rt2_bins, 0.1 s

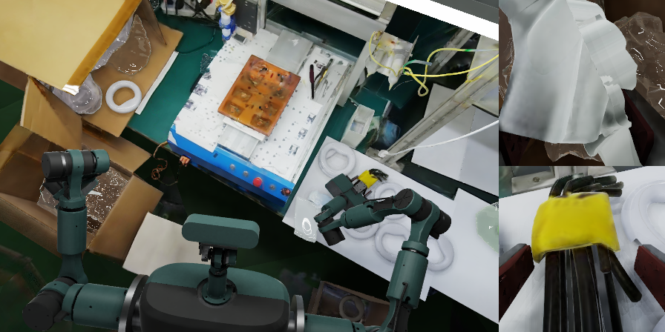R 469 -434 32, 56 -59 -58, -72 -70 2, 62. L 332 605 -44, 26 37 -89, 82 -57 0, 40. Camera 132 -67 1275, 28 4 -96, 13 -99 0

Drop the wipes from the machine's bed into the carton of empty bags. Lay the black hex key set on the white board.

0 128 128 128 128 128 128 137 130 132 124 127 127 131 255
